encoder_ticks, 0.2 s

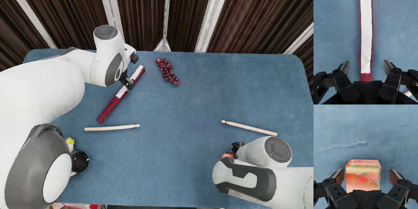R joints -11 9 0 -164 1 173 33, 344 -318 27, 0 0 -100, -100 1 0, 85. L joints -4 35 -4 -104 4 139 -25, 644 163 75, 0 0 -100, -50 -87 0, 65. Camera 228 -9 879, 38 2 -92, 7 -100 1
1921,2153,2053,187,2063,4012,2429,85,2001,2446,2004,860,2088,3631,1764,65

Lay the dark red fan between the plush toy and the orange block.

1924,2055,2048,166,2056,3935,2434,85,2001,2443,2004,857,2088,3632,1763,65
